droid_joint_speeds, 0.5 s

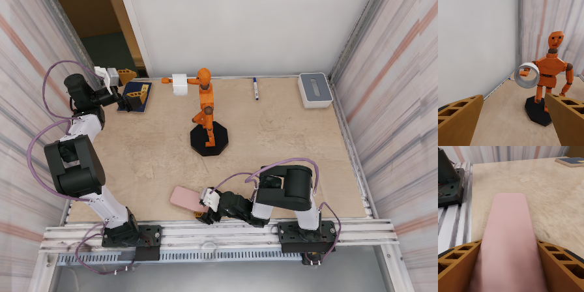R joints 76 114 22 63 6 2, 110 67 13, 31 82 -47, 94 -35 0, 68. L joints 17 100 67 31 78 4, 442 266 298, 47 -88 0, -88 -47 -1, 93. Camera -171 4 939, 50 -1 -87, -2 -100 0

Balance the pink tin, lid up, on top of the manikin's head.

[-0.02, -0.50, 0.05, -0.68, -0.02, -0.01, 0.71, 0.00, 0.00, 0.00, 0.00, 0.00, 0.00, 0.01]
